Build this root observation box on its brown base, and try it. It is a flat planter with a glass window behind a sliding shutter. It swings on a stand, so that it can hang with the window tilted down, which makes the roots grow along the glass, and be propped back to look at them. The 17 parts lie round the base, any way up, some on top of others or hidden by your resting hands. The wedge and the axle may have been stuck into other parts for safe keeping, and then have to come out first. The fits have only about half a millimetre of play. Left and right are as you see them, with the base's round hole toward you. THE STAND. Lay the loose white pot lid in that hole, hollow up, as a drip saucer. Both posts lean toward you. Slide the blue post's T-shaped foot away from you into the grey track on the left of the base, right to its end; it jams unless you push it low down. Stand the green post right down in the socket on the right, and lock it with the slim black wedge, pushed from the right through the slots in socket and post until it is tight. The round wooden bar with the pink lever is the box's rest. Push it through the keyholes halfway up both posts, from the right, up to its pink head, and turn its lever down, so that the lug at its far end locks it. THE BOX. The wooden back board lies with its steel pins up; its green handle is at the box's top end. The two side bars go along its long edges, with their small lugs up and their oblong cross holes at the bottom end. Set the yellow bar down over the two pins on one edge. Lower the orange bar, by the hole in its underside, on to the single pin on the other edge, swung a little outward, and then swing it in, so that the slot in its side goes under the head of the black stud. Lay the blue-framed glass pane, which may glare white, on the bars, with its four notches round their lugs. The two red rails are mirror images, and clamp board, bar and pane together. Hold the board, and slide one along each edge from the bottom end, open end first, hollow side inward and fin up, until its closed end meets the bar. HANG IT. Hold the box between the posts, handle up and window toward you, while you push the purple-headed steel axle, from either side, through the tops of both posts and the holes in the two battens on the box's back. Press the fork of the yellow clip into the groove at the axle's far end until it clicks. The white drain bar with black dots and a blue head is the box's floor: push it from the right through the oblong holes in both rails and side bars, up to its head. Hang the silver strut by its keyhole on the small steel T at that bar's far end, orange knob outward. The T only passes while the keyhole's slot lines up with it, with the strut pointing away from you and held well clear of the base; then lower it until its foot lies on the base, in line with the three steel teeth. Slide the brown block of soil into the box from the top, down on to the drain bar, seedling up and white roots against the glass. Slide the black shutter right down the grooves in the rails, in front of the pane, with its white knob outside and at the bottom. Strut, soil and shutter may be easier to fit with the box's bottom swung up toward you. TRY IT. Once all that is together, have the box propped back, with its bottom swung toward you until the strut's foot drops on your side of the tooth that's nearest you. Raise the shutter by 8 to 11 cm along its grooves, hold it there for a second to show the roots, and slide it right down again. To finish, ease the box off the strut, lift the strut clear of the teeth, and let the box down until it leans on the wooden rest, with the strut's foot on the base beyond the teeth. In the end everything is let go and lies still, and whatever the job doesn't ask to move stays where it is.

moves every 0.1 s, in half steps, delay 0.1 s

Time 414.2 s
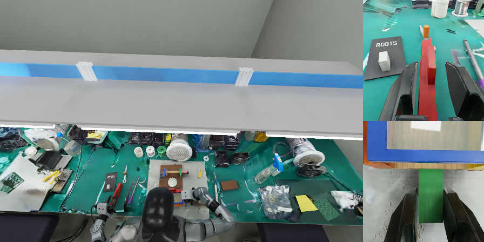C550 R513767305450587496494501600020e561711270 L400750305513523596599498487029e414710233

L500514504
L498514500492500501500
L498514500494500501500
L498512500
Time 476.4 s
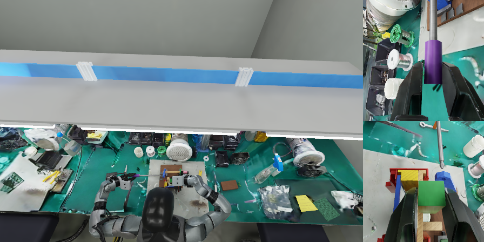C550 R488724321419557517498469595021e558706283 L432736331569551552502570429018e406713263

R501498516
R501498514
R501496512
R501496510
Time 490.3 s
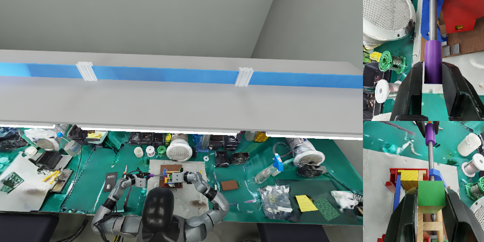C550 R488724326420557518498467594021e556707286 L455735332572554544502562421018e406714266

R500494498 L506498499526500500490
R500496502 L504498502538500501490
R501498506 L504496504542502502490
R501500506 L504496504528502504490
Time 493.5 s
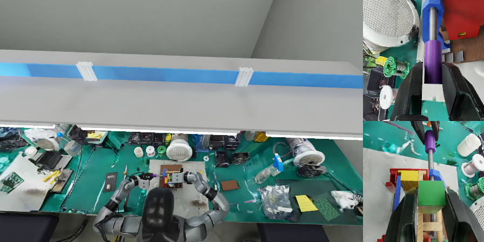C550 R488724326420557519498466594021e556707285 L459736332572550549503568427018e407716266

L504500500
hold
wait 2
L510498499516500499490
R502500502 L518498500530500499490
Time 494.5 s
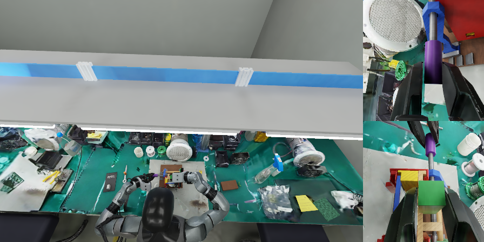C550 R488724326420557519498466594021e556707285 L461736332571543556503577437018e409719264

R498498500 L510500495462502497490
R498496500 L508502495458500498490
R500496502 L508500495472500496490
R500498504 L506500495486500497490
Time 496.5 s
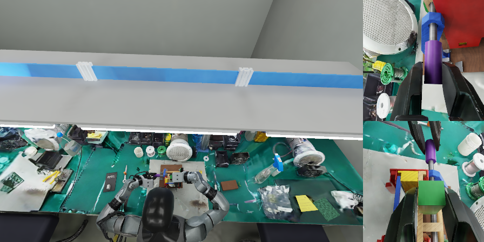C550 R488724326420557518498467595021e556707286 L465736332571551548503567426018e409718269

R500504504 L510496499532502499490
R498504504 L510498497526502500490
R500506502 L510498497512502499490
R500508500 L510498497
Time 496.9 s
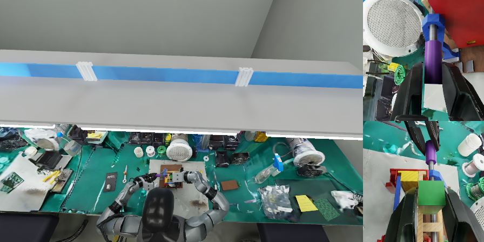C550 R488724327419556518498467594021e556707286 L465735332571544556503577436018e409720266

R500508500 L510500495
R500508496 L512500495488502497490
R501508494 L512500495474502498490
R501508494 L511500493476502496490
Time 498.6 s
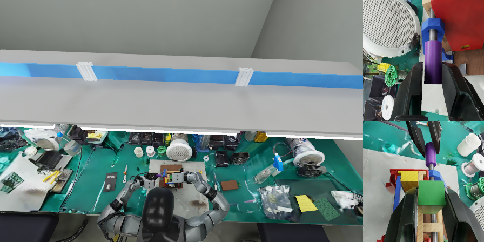C550 R488724326420556519498466594021e556707285 L467736332571549550503569428018e409719269

L506498497
L504498498
L504498498
L504498498514502499490
L502496500528502498490
L502496500526502500490
L504496500514502501490
L506498499492502501490
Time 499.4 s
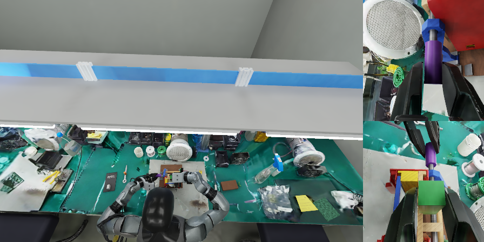C550 R488724326420556518498466594021e556707285 L467736332571544555503576436018e410720267

L508498499476502500490
R500498500 L508500497464502497490
R500494500 L508500495460502497490
R500496502 L508500495474502496490
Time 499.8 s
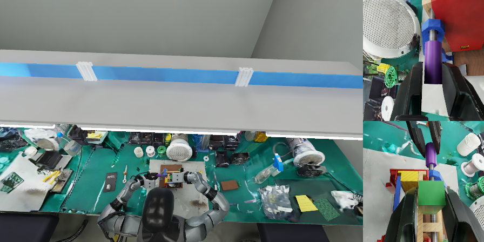C550 R488724326420557519498466594021e556707285 L467736332571551548502567426018e410719270

R498498504 L508500495488502497490
R499500506 L508498497512502497490
R499504506 L510496499526502500490
R498506502 L510496499538502501490
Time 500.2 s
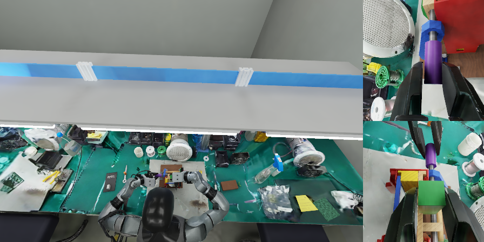C550 R488724327420557518498467594021e556707286 L468736332572553546503563423018e410719272

R498508500 L510496499542502500490
R498506498 L510496499528502500490
R500506496 L510498499514502501490
R500506496 L508498499
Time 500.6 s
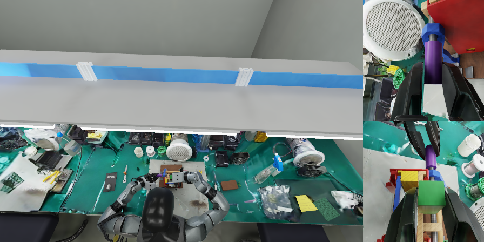C550 R488724326419556518498466594021e556707285 L468735332571544555503577436018e410721268

R499504494 L508498497490502499490
R499502494 L510500497476502498490
R499502494 L508498497478502498490
R502498496 L506500497474502498490
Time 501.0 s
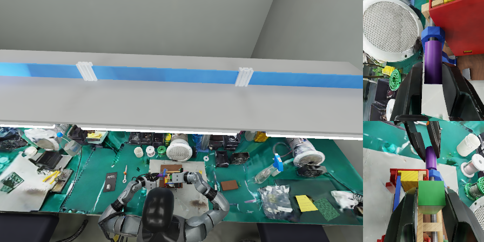C550 R488724326420556519498465594021e556707285 L469736332571547552502572431018e410721270

R500496496 L506500497470502499490
R500496498 L506500497476502498490
R500496500 L506500497488500499490
R498494502 L506498497
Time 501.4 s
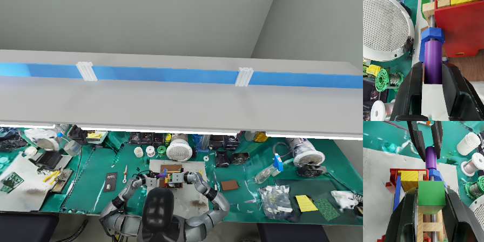C550 R488724326420557519499466594021e556707285 L470736332572554544502561421018e411720274

R498494500 L506498497
R498498500 L506498499512502499490
R498500500 L508496499524502498490
R498502500 L508496499526502500490
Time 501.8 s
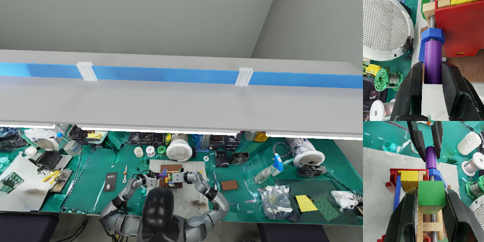C550 R488724326420557519498467594021e556707285 L470736332571553546503563422018e411720274

L506498499516502499490
L506498499508502499490
L504498500
L504498500
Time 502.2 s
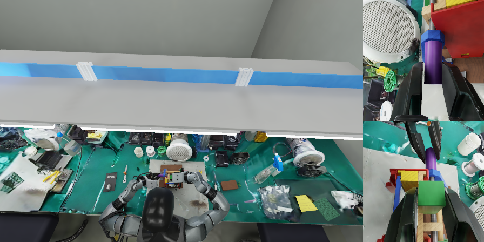C550 R488724326420557519498466594021e556707285 L470736332572549550503569428018e411720272

L504498500
hold
hold
hold
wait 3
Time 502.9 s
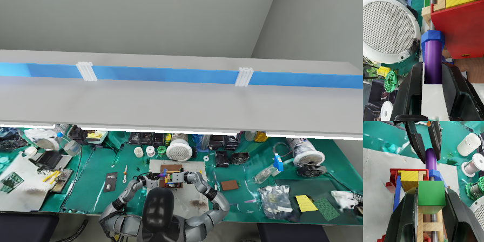C550 R488724326420556519498466594021e556707285 L470736332572549550503569428018e411721272

hold
L500498498500500500519
L500498498500500498519
L496500500500498500515
L487508507496494502500
L487508507496494502500
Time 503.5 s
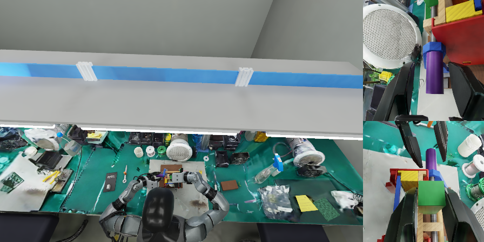C550 R487724326419556518498467594021e556707285 L472734331574546549502571429035e411721271

L486508505496496502500
L487508507496496504500
L486510505496496504500
L486512505496494504500
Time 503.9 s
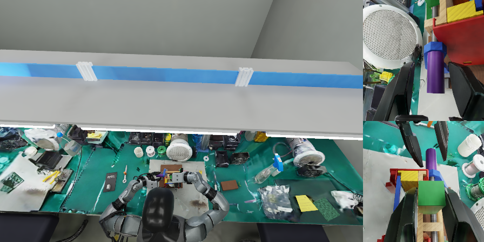C550 R487724326419556518498467594021e556707285 L472734331574546549503571429035e411721271

L486510505496494504500
L487510507496494504500
L487510507496494504500
L489510507496494504500
L489510507496494504500
L488508505496496504500
L488508505498496504500
L488508505498496504500
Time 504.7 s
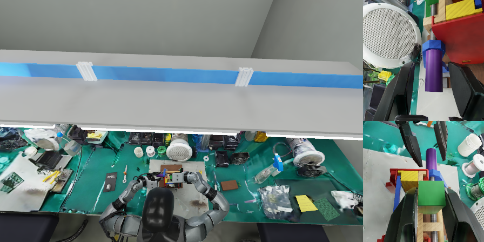C550 R488724326419556518498467594021e556707285 L472734331574546549503570429035e411721271

R500500500500500500528 L489508507498496504500
R500500502500500500528 L487508507496494504500
R500500500500500500523 L487508507496494504500
R498498500500498500505 L487508507496494504500
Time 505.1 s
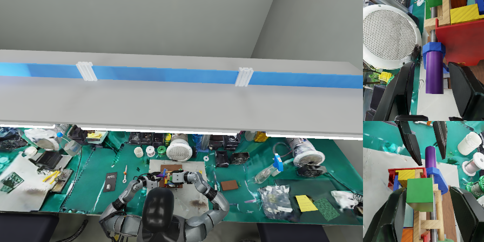C550 R488724327420557519499467594045e556707285 L472734331574546549503570429035e411721271

R496498498 L489508507498496504500
R496498498 L489508507498496504500
R496500496 L489508507498496504500
R496500496 L487508507496494504500
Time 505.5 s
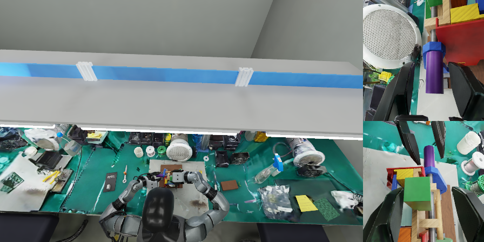C550 R488724327420557519499467594047e556707285 L472734331574546549503570429035e411721271

R496500496 L487508507496494504500
R496500496 L488506505498496504500
R496500496 L490506505
R496500496 L490506505
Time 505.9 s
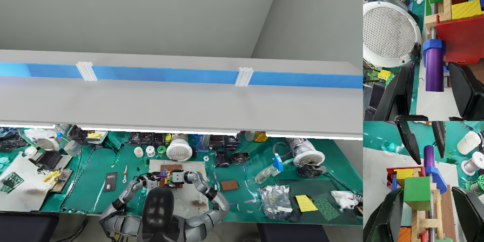C550 R488724327420557519499467594047e556707285 L472734331574547549503570429035e411721271

R496500496 L490506505
R498500496 L490506503
L490506503
L490506503
L492506503
L492506503
L492506503
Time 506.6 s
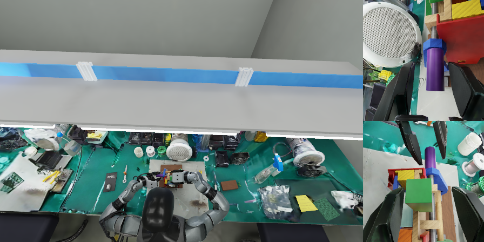C550 R488724327420557518498467594047e556707285 L472734332573547549503570429035e411721271

L494504503
L494504503
L494504503
L494504503
L494504503
L494504503
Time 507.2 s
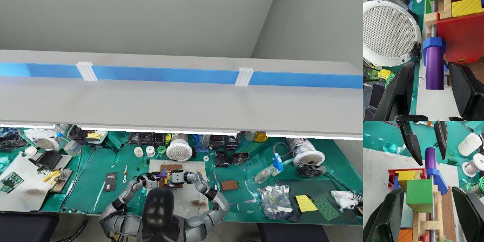C550 R488724326420557518498467594047e556707285 L471735332573547549503570429035e411721271

L496502502
L496502502
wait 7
R520486496 L487492489
R539472491 L472484480
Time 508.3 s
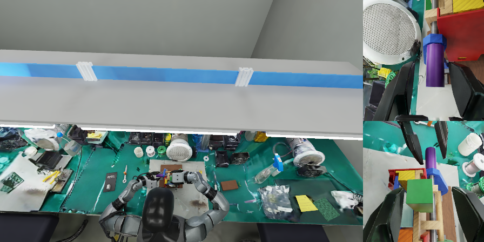C550 R488724326420557518498467594047e557706285 L470735332572548550503570428035e410720271

R551458488 L466474473
R549452484 L468466473500500496500
R545460486513488487500 L466472481486492483500
R541470490523480468500 L467480489473486470500
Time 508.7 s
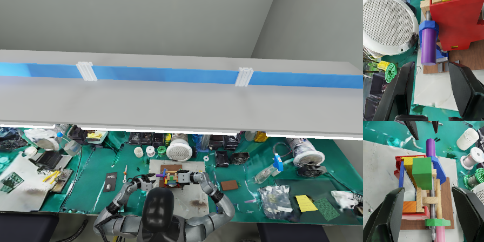C550 R497720325421558518498468595047e561703280 L464733328571550550502569427035e408717265

R540482499532476455500 L443486493463480463500
R545494506536478451500 L419494493458478461500
R545508512536480449500 L399492491458476459500
R546514520538482449500 L391488491460476459500
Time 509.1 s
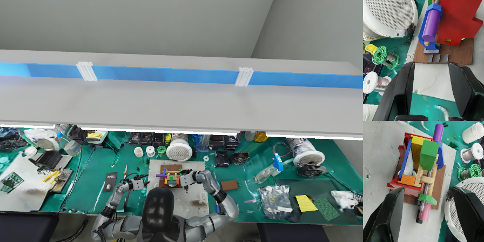C550 R505716323435574520474454585047e562695279 L452732325574547548524547415035e407717258

R547522528538484449500 L391488491460476459500
R549528532538488449500 L395488491462476459500
R552534540539490446500 L419492491460476459500
R554540543539492444500 L441494493458476459500
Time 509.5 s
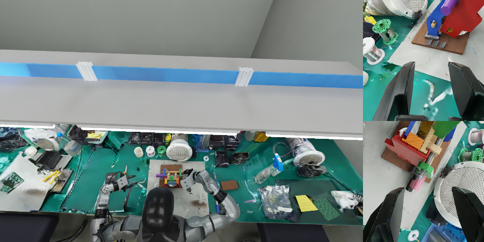C550 R512720327457584532451448570047e563693278 L434731324577541548544519412035e407716255

R556550547535490443500 L470496497471484472500
R560556549531490441500 L488496497486492483500
R562570545525486440500 L498498498495498492500
R568582540519482438500
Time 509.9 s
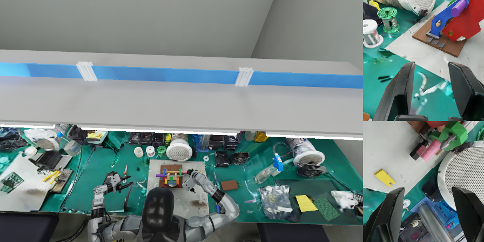C550 R521729334483587547430456556047e562694279 L428731323579537549553500415035e407714256

R569596530509474439500
R570608520501470440500
R569616508493464444500
R566618500490460449500
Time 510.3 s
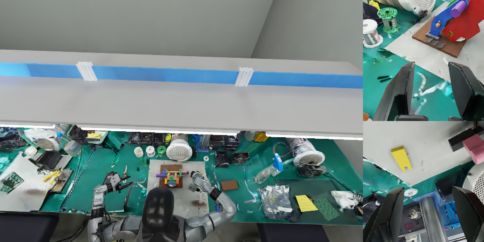C550 R531746339505586551411481541047e561698281 L428731323579537549554499416035e407714256

R546578498491472467500 Le496488496
R526536498497488484500 Le496488496
R510508499
hold
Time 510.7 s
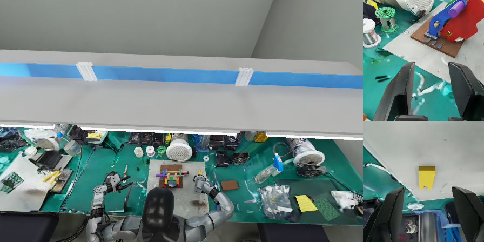C550 R538759338513587548404499528047e560702282 L428731323580537548553497415035e406713256

R502498504
hold
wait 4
R503506506
R503512510
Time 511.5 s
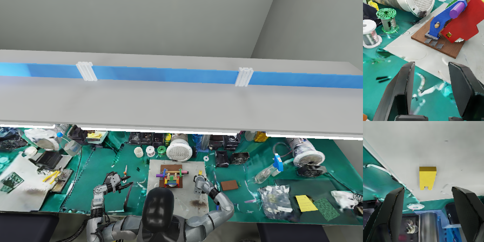C550 R538759338513587548404499528047e560702282 L428731323579536549553498415035e406713256

R503516512
R503516512
R501514512
R501512510
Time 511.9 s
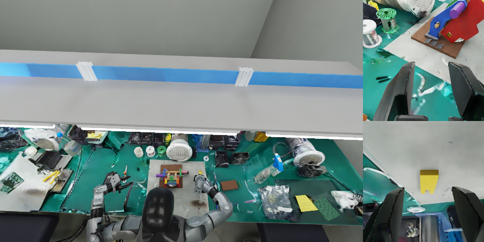C550 R539762340513587548404499528047e559703283 L428731323579536549553498415035e406713256

R501510508
R501510508
R499508508
R501508506
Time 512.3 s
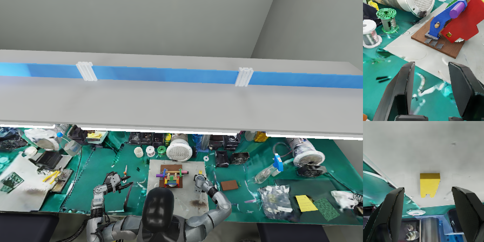C550 R539764341513586548404499528047e558704284 L428731323579536549553498415035e406713256

R501506506
R499506506
R498506504
R498506504
